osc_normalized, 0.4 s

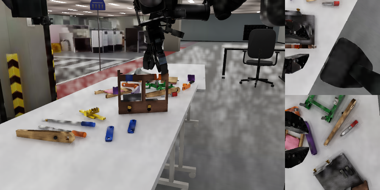R 468 -258 144, 21 10 -97, 18 97 14, 34. L 353 -37 170, -23 -11 -97, -44 90 1, 35. Camera 174 842 318, 27 -92 -27, -96 -28 0

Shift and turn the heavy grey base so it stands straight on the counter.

[0.010, 0.312, -0.160, -0.084, -0.054, 0.431, 0.34, -0.005, -0.008, 0.000, -0.007, -0.001, -0.002, 0.29]
